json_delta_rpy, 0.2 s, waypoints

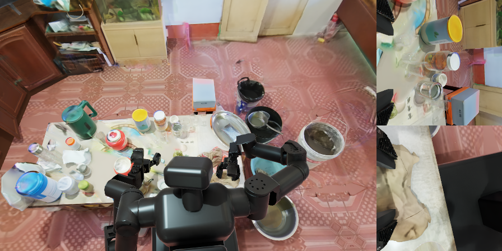R 220 -231 25, -40 12 -91, 28 96 0, 65. L 368 211 223, 80 -16 -58, -19 -98 1, 82. Camera -123 16 1335, 50 -3 -87, -10 -100 -2

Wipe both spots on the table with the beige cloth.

{"right": {"position": {"x": 2.8, "y": 1.8, "z": -1.1}, "rotation": {"roll": -0.1, "pitch": 0.5, "yaw": -4.0}, "grip": 0.77}}
